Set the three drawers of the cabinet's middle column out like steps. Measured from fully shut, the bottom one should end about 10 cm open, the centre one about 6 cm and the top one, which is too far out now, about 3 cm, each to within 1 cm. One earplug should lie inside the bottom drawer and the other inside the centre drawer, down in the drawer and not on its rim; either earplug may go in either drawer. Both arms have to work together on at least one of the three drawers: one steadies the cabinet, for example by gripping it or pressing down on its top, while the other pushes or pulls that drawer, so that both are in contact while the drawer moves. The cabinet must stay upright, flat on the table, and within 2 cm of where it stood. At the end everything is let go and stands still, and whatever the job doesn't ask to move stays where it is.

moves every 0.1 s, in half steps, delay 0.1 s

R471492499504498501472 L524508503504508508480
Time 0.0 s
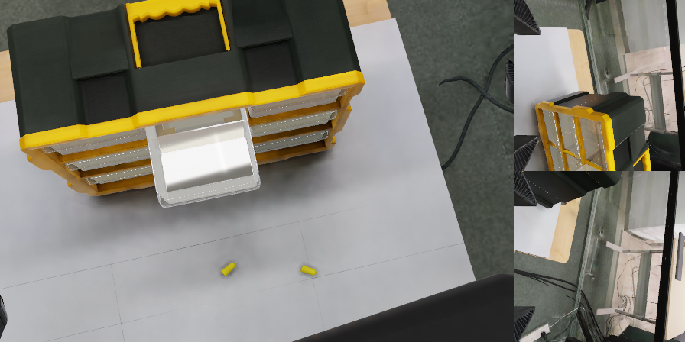C577 R583657327466559573590499543108e602643205 L424658262501560580600500499108e466617139

R441486500505498504472 L549514505508514515480
R429484498506496506475 L561522500506516513483e491428462
R429482500507496504460 L563524501505516510473e467428464
R429482500507498504468e491504501 L565526500505520512479
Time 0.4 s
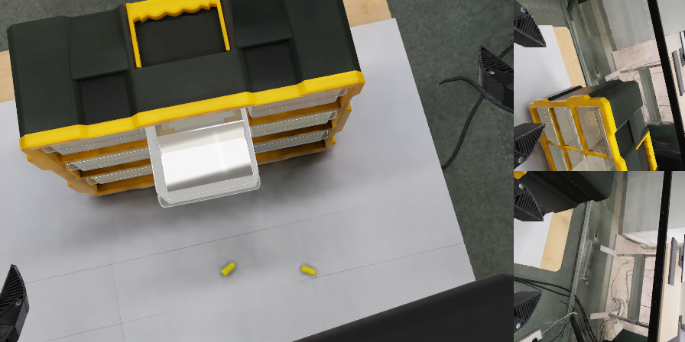C577 R572654327464556575590499544075e599645205 L433660264502555584599513489084e465608134

R427480500506496506477e495502503 L563524501505518512484
R431484499507496504462 L561522500506516513474e455460490
R427484500507496504469 L564520504508518515478e442462492
R427486498507496504478 L563524499504518514485
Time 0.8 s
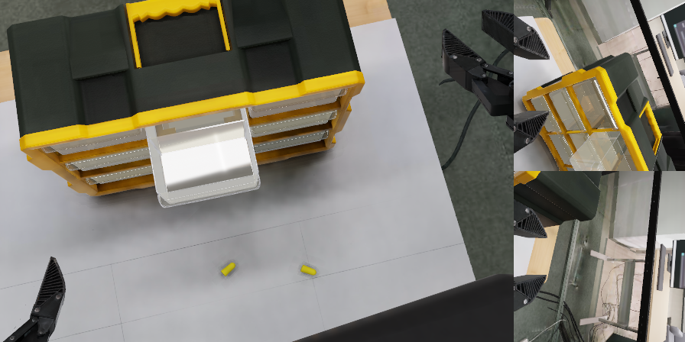C577 R558651327461551577589499546032e596645205 L444663265506550586594526478052e458601132

R427490498507496504482e499502504 L560520502506516513475
R423496497504496506487e502502507 L560518504508518513478
R427502498503496503491 L560520504506518513484e470506507
R423502498505496504491 L556518508508516513476
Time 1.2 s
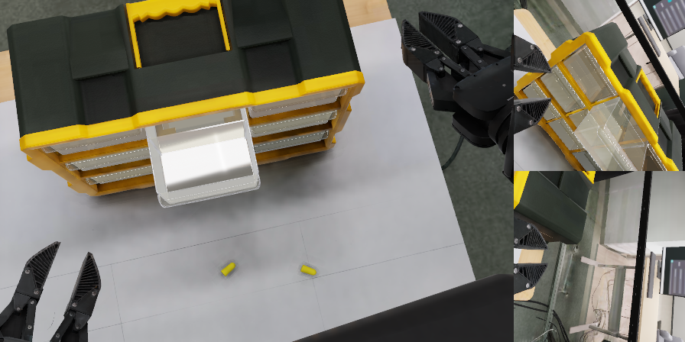C577 R544650327459547578588500547015e595646206 L456667266511547587587538469029e452600132

R421504498505496504493 L556516508508516513480
R420508495503496503495e500506519 L556516509508516513487
R421506498505496504490e505506525 L557514512508518515489
R423506498505496504492 L558516514508518515492
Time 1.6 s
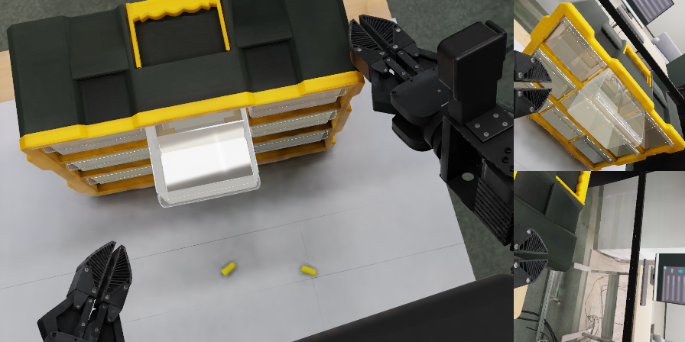C577 R529651327457543580588499548004e593647209 L467670268517543589578549461004e448604135

R422508496503496503500 L556516516508516513500
R451502497e503504524 L559520519510518516500
R481500500e519500521 L558520521510518516500
R503500505 L550516520508514513500
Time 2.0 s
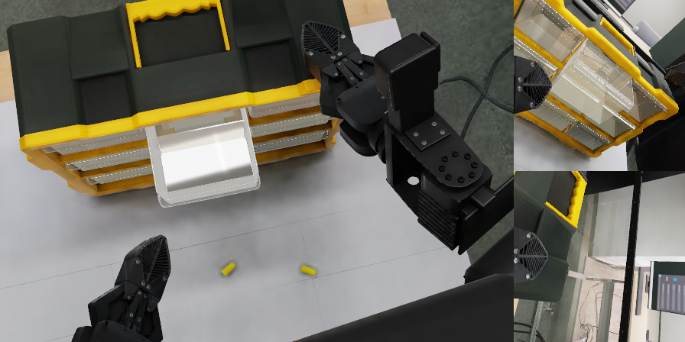C577 R519652327455541579587500550000e593648212 L478674271523540589566561456000e446611138

R503498503 L528508511504508508500
L522506509503506505500
Re522496516 L524508510504508508500
Re527496519 L524508510504508506500
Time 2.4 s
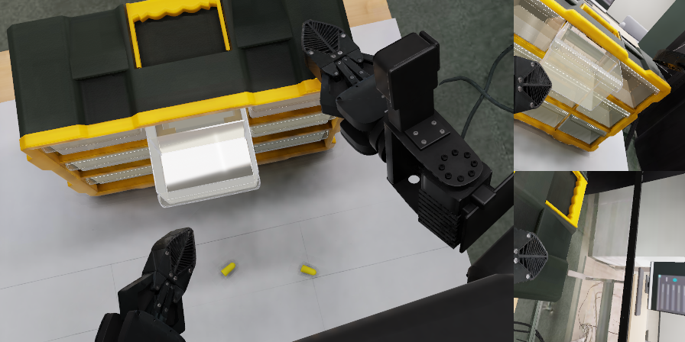C577 R519652327455541579587501549000e594648214 L484676273526539589559566454000e446616141

R503500503 L520508509503506505500
L517504507503506505500
L513504506
Re524494516 L511504506501504503500
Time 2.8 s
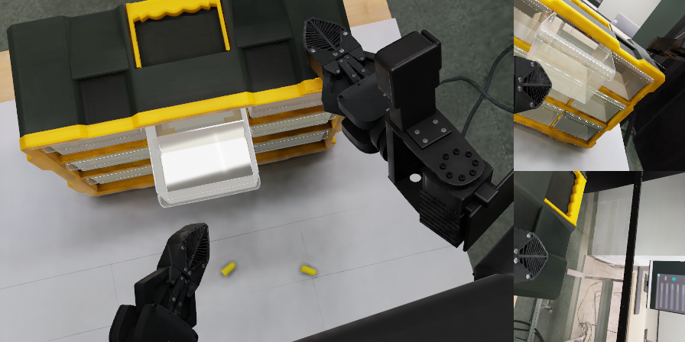C577 R519652327455541579587500549000e597648216 L487677275528538588555569453000e446619143

Re527494519 L511504504501504503500
L509502505503504503500
L510502503
L508502502501502503500
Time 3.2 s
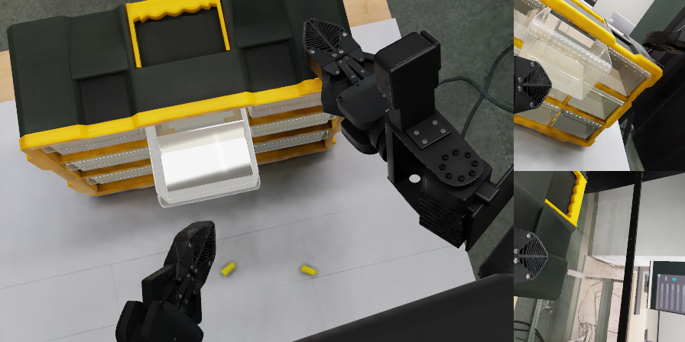C577 R519652327455541579587500549000e599647217 L489678275529537588553570453000e446620144

L506500502
Re515496511
Re513496511
hold
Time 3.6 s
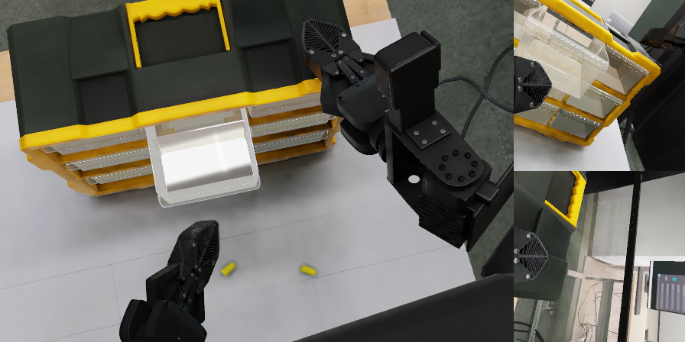C577 R519652327455541579587500549000e601647218 L490678275529537588552571453000e446620144

hold
hold
R500512500 L499500508
R502522501 L499498516
R505532497 L497496524
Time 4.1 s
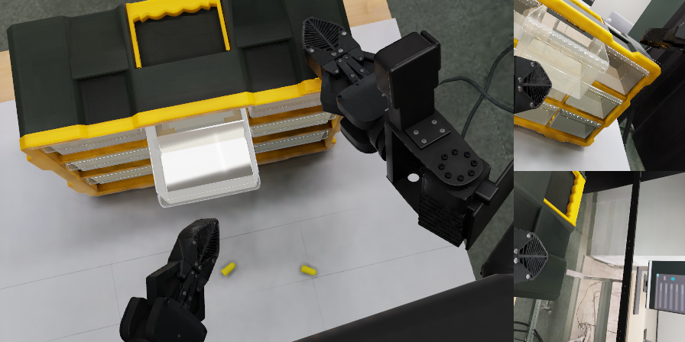C577 R519653328455540580587500549000e602646218 L490678277529538588552571452000e447622145

R503534497 L497496528
R501522496 L495496536
R502516494 L494498540
R502514494e515494507 L490498545
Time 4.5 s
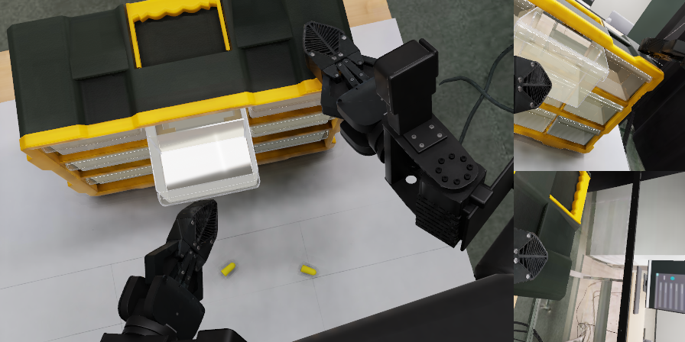C577 R520655328455539580587500549000e604646217 L489678284529538588552571452000e448627149

R502514494e515494507 L491498549
R501514496 L488496551
R501514496 L490496545
R501514496 L492498537
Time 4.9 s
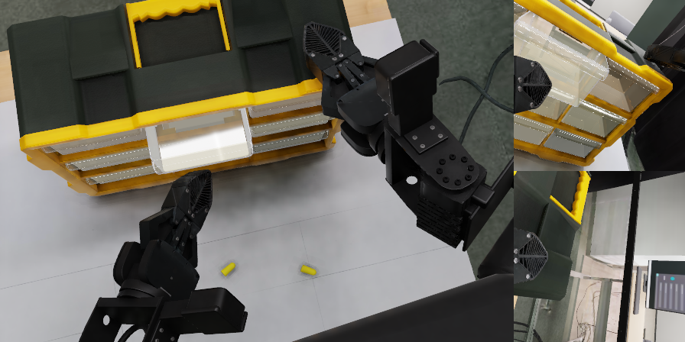C577 R520655328455539580587500549000e605645218 L487678293529538588552571452000e448633155

R501514496 L495498522
R501514496 L496498518
R501514496 L496500518
R501514496 L496500518
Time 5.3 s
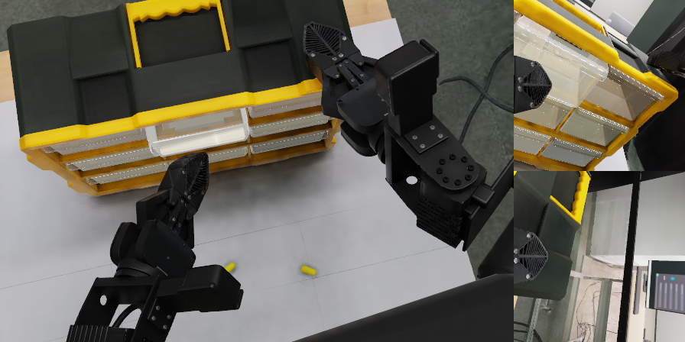C577 R520655328455539580587500549000e605645218 L486677297529537588552571452000e449636158

R501514496 L496500513
R501514496 L496500511
R501514496 L496500511
R501514496 L496500511
